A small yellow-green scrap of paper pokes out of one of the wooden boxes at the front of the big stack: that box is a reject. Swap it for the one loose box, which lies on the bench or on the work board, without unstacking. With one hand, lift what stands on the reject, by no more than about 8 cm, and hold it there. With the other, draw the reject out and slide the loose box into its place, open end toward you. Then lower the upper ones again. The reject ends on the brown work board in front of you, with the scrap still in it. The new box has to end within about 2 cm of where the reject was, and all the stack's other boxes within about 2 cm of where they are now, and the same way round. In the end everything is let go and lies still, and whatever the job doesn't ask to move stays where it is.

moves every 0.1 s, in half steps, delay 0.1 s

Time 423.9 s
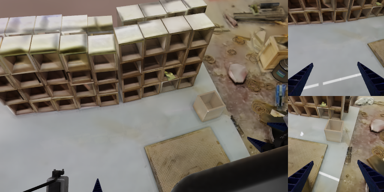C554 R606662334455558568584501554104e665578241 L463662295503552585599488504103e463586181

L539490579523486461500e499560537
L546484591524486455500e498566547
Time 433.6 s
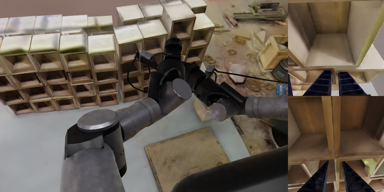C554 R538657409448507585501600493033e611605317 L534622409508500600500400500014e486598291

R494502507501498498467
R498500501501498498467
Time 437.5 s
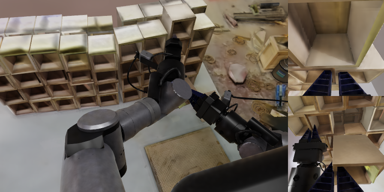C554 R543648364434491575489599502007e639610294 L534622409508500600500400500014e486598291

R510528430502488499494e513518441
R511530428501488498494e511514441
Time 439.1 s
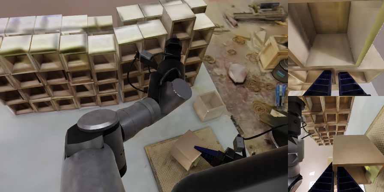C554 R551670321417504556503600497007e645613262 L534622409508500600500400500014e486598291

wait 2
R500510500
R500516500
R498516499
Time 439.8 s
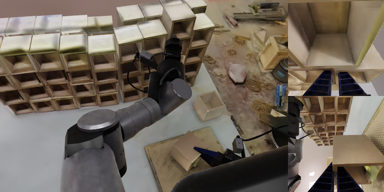C554 R551673321417504556503600497007e643615263 L534622409508500600500400500014e486598291

R498508499
R497508497
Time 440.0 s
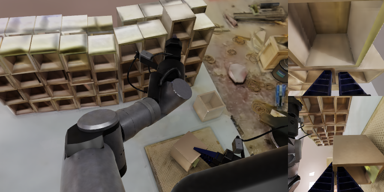C554 R551674321417504556503600497007e642615263 L534622409508500600500400500014e486598291

R497508497
R498506499
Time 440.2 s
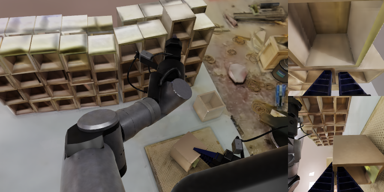C554 R551675321417504556503600497007e642616263 L534622409508500600500400500014e486598291

R498504499
R498504499
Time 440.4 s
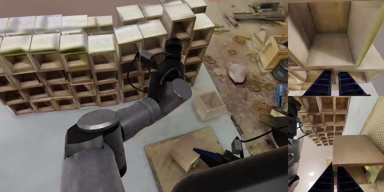C554 R551675321417504556503600497007e641616264 L534622409508500600500400500014e486598291

R497502497500498500527
R498500499500498500527
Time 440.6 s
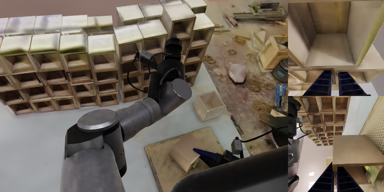C554 R551675321417504556503600497013e641616264 L534622409508500600500400500014e486598291

R498500499500498500519
hold
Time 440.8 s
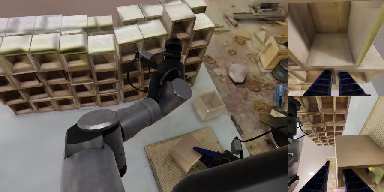C554 R551675321417504555502600497032e641616264 L534622409508500600500400500014e486598291

hold
hold
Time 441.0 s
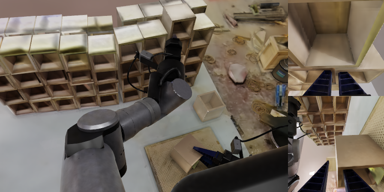C554 R551675321417504555503600497032e642616264 L534622409508500600500400500014e486598291

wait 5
R525500484
R550500466
R558504460
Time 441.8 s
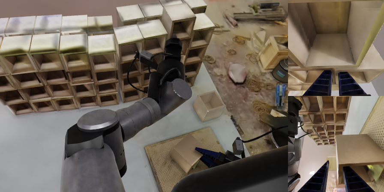C554 R555675318416503555503600498032e643615263 L534622409508500600500400500014e486598291

R546478467
R538452473
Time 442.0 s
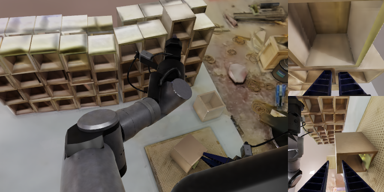C554 R560674314416504555503600497032e647611261 L534622409508500600500400500014e486598291

R527440499484504504500
R518444519469508508500
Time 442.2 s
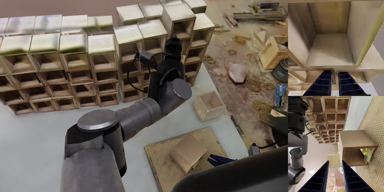C554 R564669313417507555503600492032e653606259 L534622409508500600500400500014e486598291

R514446533465508507500
R516456535464508505500
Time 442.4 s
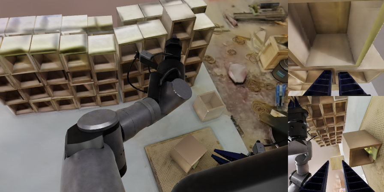C554 R566664316418512556500598478032e658600260 L534622409508500600500400500014e486598291

R518462542466510503500
R517466544466512503500
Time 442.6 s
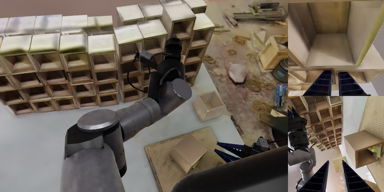C554 R568661320420519557498594465032e662595261 L534622409508500600500400500014e486598291

R519472546467512501500
R519476546467514500500
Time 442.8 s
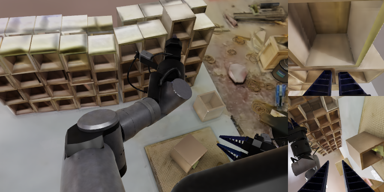C554 R570658325423527558495588453032e664591263 L534622409508500600500400500014e486598291

R519482546467516500500
R517484546469518500500
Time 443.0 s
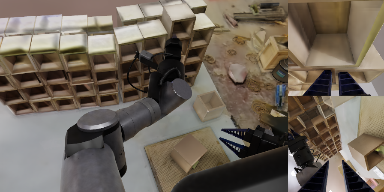C554 R572657330427535559493581442032e666587263 L534622409508500600500400500014e486598291

R519486546469518498500
R519488546470520496500
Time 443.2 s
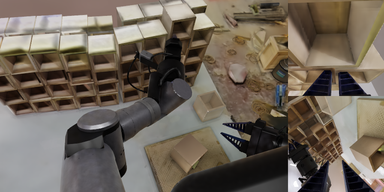C554 R574657334431543559489574434032e667586263 L534622409508500600500400500014e486598291

R519490546472522497500
R519490546474526497500
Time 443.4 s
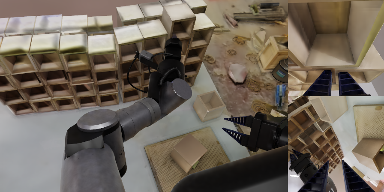C554 R576657338437551558485566427032e665588259 L534622409508500600500400500014e486598291

R520492549476526498500
R520492549476528498500
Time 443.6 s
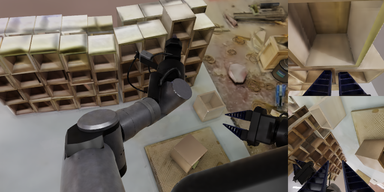C554 R578657343443558558479558422032e661594254 L534622409508500600500400500014e486598291

R518496548476528498500
R514494547478528498500
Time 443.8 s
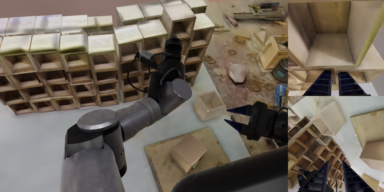C554 R581657347450564558471551419032e656601253 L534622409508500600500400500014e486598291

R515496545478528498500
R513498545480528499500
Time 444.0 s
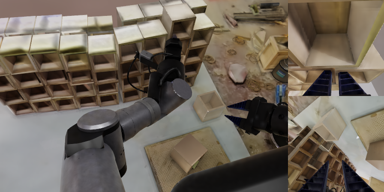C554 R582658351457570556463543418032e652606255 L534622409508500600500400500014e486598291

R513500543480528499500
R512504540480530499500
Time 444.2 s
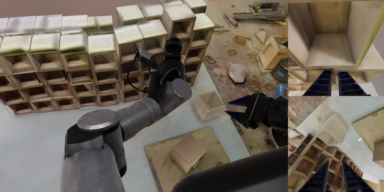C554 R584658355463575555455537419032e649610260 L534622409508500600500400500014e486598291

R512506540480530499500
R511508538479530501500
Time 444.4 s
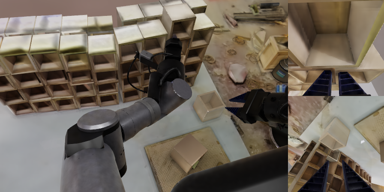C554 R585660359470580552446531422032e645613265 L534622409508500600500400500014e486598291

R511508538479530501500
R511510536479530501500
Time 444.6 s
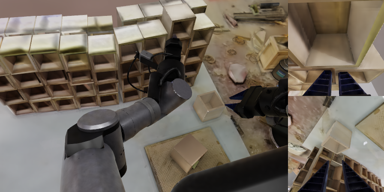C554 R587661362475584549437525426032e641616271 L534622409508500600500400500014e486598291

R510512534479532503500
R508516531479532503500
